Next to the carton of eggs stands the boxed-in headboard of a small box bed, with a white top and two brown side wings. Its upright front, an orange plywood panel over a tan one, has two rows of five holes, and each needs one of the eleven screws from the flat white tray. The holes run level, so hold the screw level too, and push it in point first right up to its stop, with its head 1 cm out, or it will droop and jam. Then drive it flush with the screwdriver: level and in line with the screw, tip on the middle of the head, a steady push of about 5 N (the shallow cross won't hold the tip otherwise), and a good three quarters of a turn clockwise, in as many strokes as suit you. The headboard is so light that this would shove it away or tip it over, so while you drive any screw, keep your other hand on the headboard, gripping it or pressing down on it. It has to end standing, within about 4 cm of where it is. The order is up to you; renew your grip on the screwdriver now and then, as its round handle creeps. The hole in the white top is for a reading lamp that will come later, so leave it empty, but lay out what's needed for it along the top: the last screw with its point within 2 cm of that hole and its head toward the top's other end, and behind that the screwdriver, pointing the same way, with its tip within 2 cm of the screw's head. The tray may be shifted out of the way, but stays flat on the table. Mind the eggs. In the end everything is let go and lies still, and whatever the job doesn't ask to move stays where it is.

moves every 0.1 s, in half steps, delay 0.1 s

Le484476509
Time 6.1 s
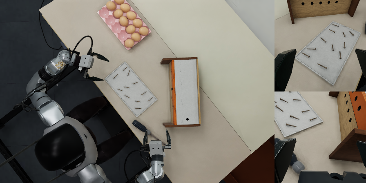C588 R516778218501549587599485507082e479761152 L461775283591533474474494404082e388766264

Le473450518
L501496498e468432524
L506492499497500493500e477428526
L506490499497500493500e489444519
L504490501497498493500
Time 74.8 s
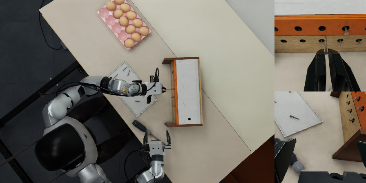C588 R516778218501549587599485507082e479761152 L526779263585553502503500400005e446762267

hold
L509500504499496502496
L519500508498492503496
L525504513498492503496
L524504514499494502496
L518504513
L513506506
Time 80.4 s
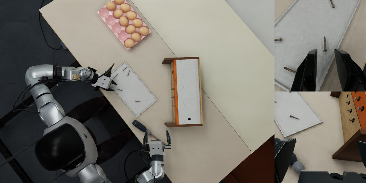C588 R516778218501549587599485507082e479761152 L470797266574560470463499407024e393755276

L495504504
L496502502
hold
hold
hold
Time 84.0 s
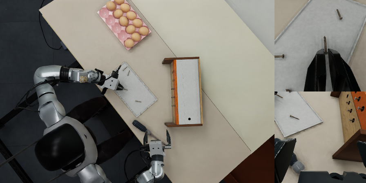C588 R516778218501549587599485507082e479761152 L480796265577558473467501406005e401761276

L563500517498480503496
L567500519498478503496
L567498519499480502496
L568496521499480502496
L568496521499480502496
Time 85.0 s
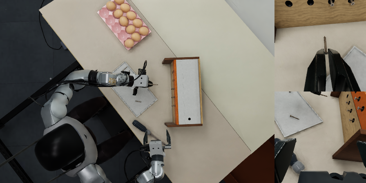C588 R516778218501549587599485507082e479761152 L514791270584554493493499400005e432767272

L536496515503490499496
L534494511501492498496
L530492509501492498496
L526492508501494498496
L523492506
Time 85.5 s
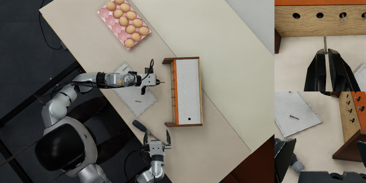C588 R516778218501549587599485507082e479761152 L521790272584554499500499400005e439765270

L521490505502496497496
L520490502
L520490502502496497496
L518490503
L512490501
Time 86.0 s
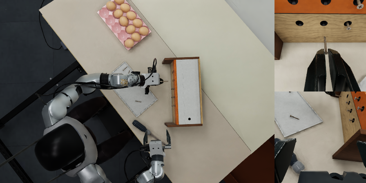C588 R516778218501549587599485507082e479761152 L525790273585553502503499400005e442764268

L509490501
L506490499
L506490499
L507490497
L507490497
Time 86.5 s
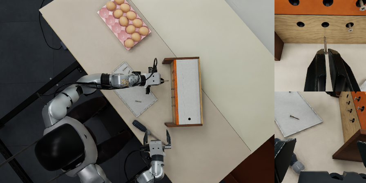C588 R516778218501549587599485507082e479761152 L525790273584553503504499400005e443764268

L504492498
L501496498
hold
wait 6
L510500502499502504496
L519498504500506507496
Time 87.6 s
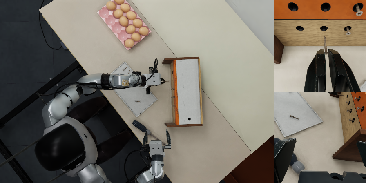C588 R516778218501549587599485507082e479761152 L526789273585553503503500400005e444763268

L524504504500504507496
L519510504
L515510503
L514506505
L515504503
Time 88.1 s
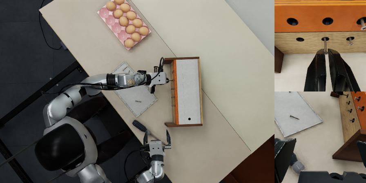C588 R516778218501549587599485507082e479761152 L531788274583555502502500400005e449759266

L516502501
L510504502
L508504503
L509502501
L506502502
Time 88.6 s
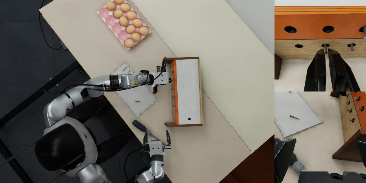C588 R516778218501549587599485507082e479761152 L534788274583555501502500400005e452756264

L503502502
hold
hold
hold
L500502500500502500520
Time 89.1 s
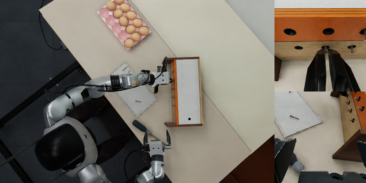C588 R516778218501549587599485507082e479761152 L534788274583555501502499400005e453755264

L500502500500502500520
L500500500500502500514
hold
hold
hold
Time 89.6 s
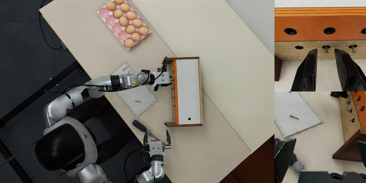C588 R516778218501549587599485507082e479761152 L534789274583555501501500400023e453755264

hold
L494500501
L490498500
L475498497500498500500
L460502499
L445502498497482501500
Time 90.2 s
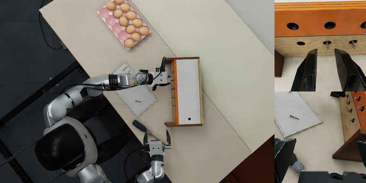C588 R516778218501549587599485507082e479761152 L531789275583555502501501400023e450758265

L437502500497468501500
L431504501494458501500
L428502509496456499500
L427504510497454501500
L427504508497456501500
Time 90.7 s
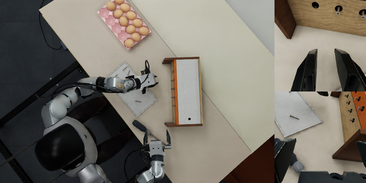C588 R516778218501549587599485507082e479761152 L516792275579557523527501404023e439770265

L424506511496454502500
L424510508496454502500
L423512510498454503500
L425514506498456503500
L429514507498460503500
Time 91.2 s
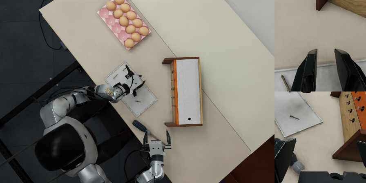C588 R516778218501549587599485507082e479761152 L500794277565559547559500419023e431779255

L438512506499464502500
L447510507499470502500
L464506502499480502500
L471508499499484502500
L472510498499486502500
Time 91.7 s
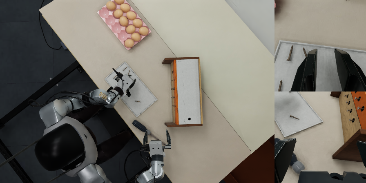C588 R516778218501549587599485507082e479761152 L490795278553560560575500434023e426783248

L471512497499486502500
L476510496499490502500
L477510494498490503500
L478510492498490503500
L478510492498490503500
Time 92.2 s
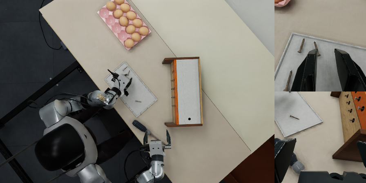C588 R516778218501549587599485507082e479761152 L485796279546560565582500442023e425784246

L480510494499492502500
L488508492
L491508492e497502483
L494508491
L493508493
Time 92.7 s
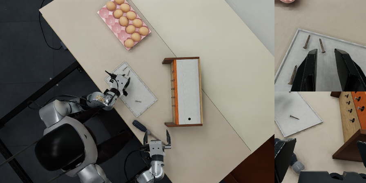C588 R516778218501549587599485507082e479761152 L483796279543560567584500446023e424784244

L495508494
L494508491
L496506492
L498504496
hold
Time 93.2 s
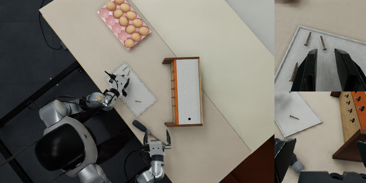C588 R516778218501549587599485507082e479761152 L482797279543561567584500446023e424784243

hold
L504508505499496502492
L508514510499490502492
L507514515500488500500
L507512515501488498500
L505512513501490498500
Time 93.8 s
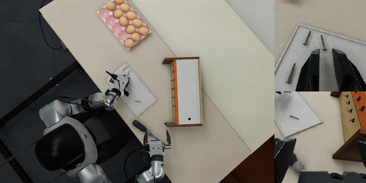C588 R516778218501549587599485507082e479761152 L483800280539562569587501450017e425784242

L508512513501490498500
L505506511500492500500
L504504505
L502506504
L501504503
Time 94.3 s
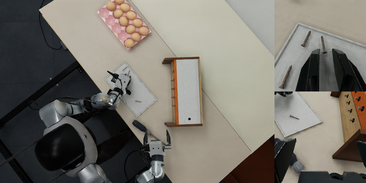C588 R516778218501549587599485507082e479761152 L484802281535562570589501454017e426784242

hold
hold
hold
hold
hold
L501500503501500498484
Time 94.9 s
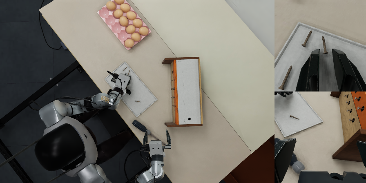C588 R516778218501549587599485507082e479761152 L484802282535561571589501455017e426784242

L501500503500500500484
hold
hold
hold
L512480496501510498496
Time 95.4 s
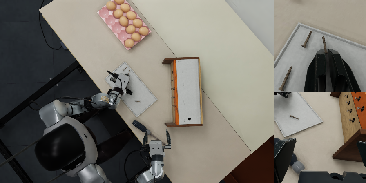C588 R516778218501549587599485507082e479761152 L484802282535561571589501455005e427784242

L525460495501518498496
L542452492502530497496
L553462490502538497496
L558472487501544496496
L562474484501546496496
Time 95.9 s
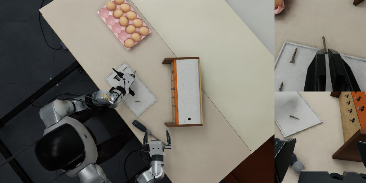C588 R516778218501549587599485507082e479761152 L492794281549559564579500439005e430782247

L561476482499548497496
L561474482499546497496
L560476483501546498496
L559476485501546498496
L561474486501546498496
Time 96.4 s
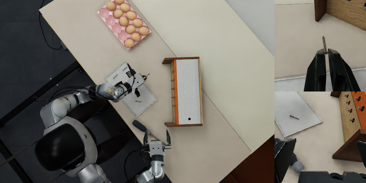C588 R516778218501549587599485507082e479761152 L506788278570556544553500415005e435777257

L560474483499546497496
L556476485499542497496
L547480491499534497496
L541480494501526496496
L525484503501514496496
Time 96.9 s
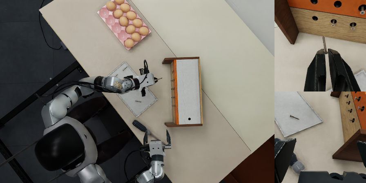C588 R516778218501549587599485507082e479761152 L518784274581555518522500402005e440768266

L521484505501512496496
L521480505501512496496
L521478505501510496496
L519480504501510496496
L518480505501508496496
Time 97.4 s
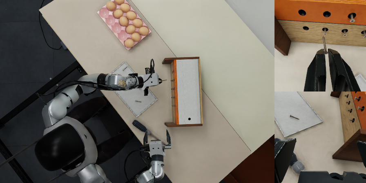C588 R516778218501549587599485507082e479761152 L522782273583555509511500401005e443764269

L519478508502508494496
L519478508500508493496
L515480510502506494496
L510482510
L506482509
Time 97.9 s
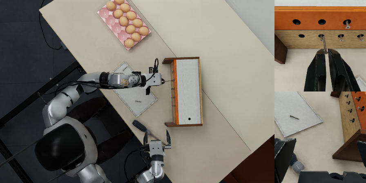C588 R516778218501549587599485507082e479761152 L525782272584555503503500400005e444761269

L505482511499496494496
L505482511499496494496
L505482511499496494496
L504484508
L504488505
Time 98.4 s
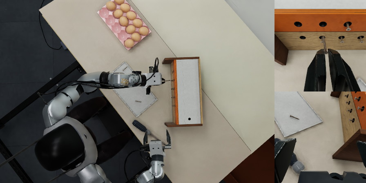C588 R516778218501549587599485507082e479761152 L525781273584554503503500400005e445761270

L501494503
hold
hold
hold
L510500500500512500496
L520500499501524498496
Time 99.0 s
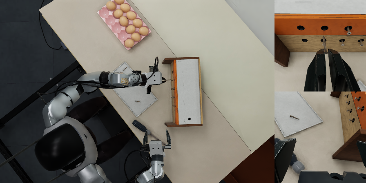C588 R516778218501549587599485507082e479761152 L526779273585553503503500400005e445760270

L526502501501520498496
L523508502502510501496
L517508500
L516506499
L516504499
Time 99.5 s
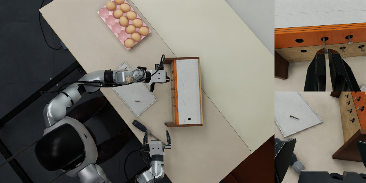C588 R516778218501549587599485507082e479761152 L531779274585552495495500400005e449755269

L517502500
L514502500
L512502501
L510502500
L506502499
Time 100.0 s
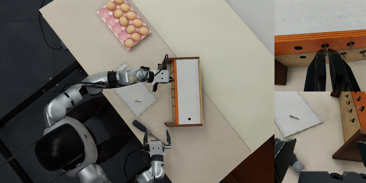C588 R516778218501549587599485507082e479761152 L534779274585552494494499400005e451753268

hold
hold
hold
hold
hold
hold
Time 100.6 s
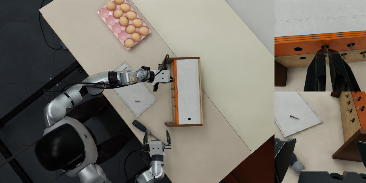C588 R516778218501549587599485507082e479761152 L534779274585552494494499400005e452753267

L501502498500500500520
L501502498500500500520
L500500500500502500514
hold
hold
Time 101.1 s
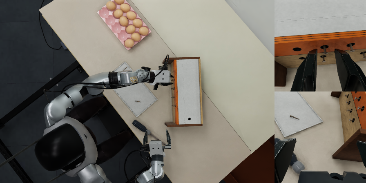C588 R516778218501549587599485507082e479761152 L534779274585552495494500400023e452753267

hold
hold
L494498501
L490498500
L476500496
L463502497496498502500
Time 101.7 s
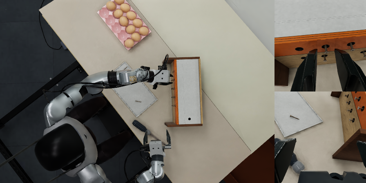C588 R516778218501549587599485507082e479761152 L533779274585552495493501400024e450754268

L445506496496488502500
L432512492496478502500
L442508492497480501500
L440504495497478501500
L431510501497474501500
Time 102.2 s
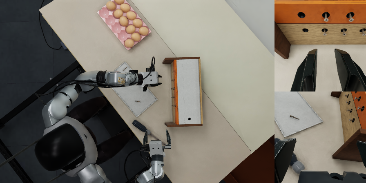C588 R516778218501549587599485507082e479761152 L521782274584554504505500400024e440763270

L430516500496474502500
L428512502497474501500
L427514500498472503500
L429516497498474503500
L428516499498474503500
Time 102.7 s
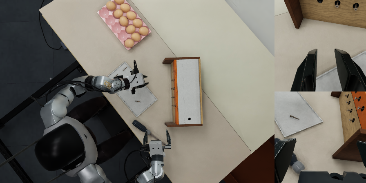C588 R516778218501549587599485507082e479761152 L505786274580556521526500403024e430774266

L422522500498472503500
L428520499498474503500
L428520499499474502500
L423522498498472503500
L426522498498474503500
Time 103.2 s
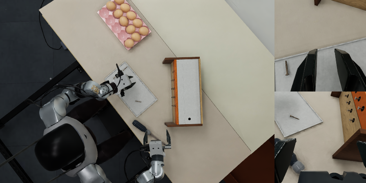C588 R516778218501549587599485507082e479761152 L489790275573558537546500411024e421781257

L429518497498474503500
L429520497498474503500
L435520496498476503500
L453514497499482502500
L463512494499486502500
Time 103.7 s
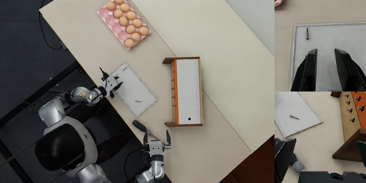C588 R516778218501549587599485507082e479761152 L475794275563560550562500422024e410783249

L467514492497490501500e464496489
L467514492496490502500e464494492
L471514492496492502500
L476514488496494502500
L476514488498494503500
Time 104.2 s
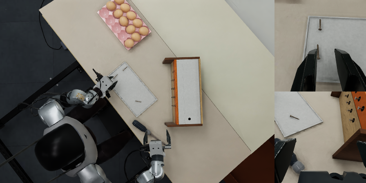C588 R516778218501549587599485507082e479761152 L469795276558560555569500428024e404783247

L477512491498494503500
L477512491497494505500
L480512491497496505500
L484510491e483494500
L488510492e484494501
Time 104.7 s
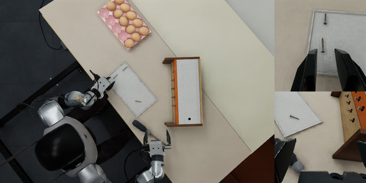C588 R516778218501549587599485507082e479761152 L466796276555560558572501431024e401782245

L491510489
L494512488493502503500
L494512488
L494510491
L496506495
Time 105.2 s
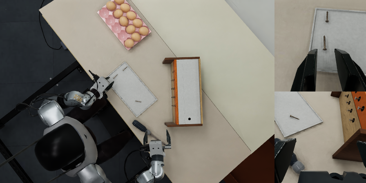C588 R516778218501549587599485507082e479761152 L465797276555561558572501431024e400782246

L498502496
hold
hold
L505506506500500500492
L511512512501500498492
L511514515
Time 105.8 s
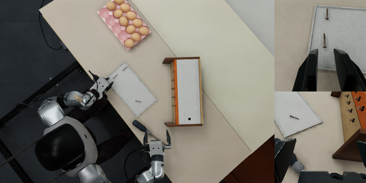C588 R516778218501549587599485507082e479761152 L465798275555562557572500431019e400782246

L510514514
L511512512
L508512513
L506508512
L504508508
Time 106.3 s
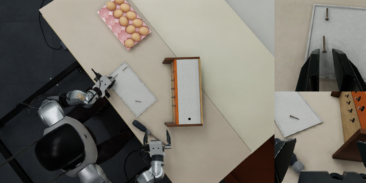C588 R516778218501549587599485507082e479761152 L467801277555562557572500431017e400782247

L503508507
L501506506
L499504504
hold
hold
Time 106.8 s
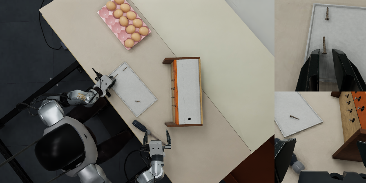C588 R516778218501549587599485507082e479761152 L467802278555561557572499431017e400782247

hold
hold
hold
hold
hold
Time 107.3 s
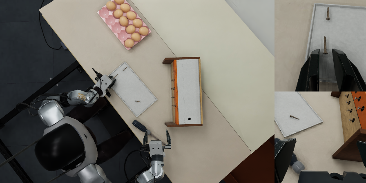C588 R516778218501549587599485507082e479761152 L467802278555561557572500431017e400782247

L500500500502500501484
L500498500502500501484
hold
hold
hold
L514482500503506502496
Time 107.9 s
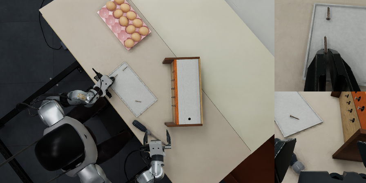C588 R516778218501549587599485507082e479761152 L467802278555561557572501431005e401782248

L529464503508510503496
L553464505512520504496
L567478505518526505496
L549496503514520507496
L552502502514520507496
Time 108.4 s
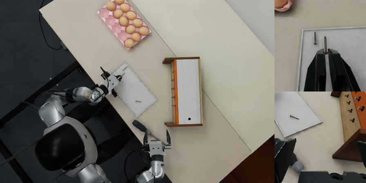C588 R516778218501549587599485507082e479761152 L477796279561556556563508423005e410782254

L561496506517524507496
L551494506515518506496
L551496506514520507496
L564492506517524507496
L555492509517520504496
